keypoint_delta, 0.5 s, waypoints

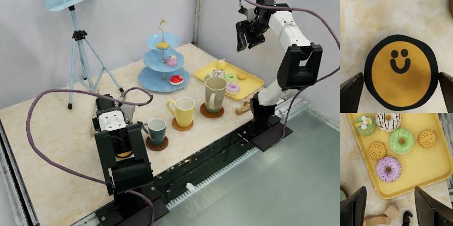R 316 553 1052, -25 71 66, 93 0 36, 52. L -167 746 661, 12 83 55, 98 -1 -21, 82. Camera 797, 0 66 75, 100 0 0

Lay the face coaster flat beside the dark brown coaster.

R500500500 L512522502452503511530502488
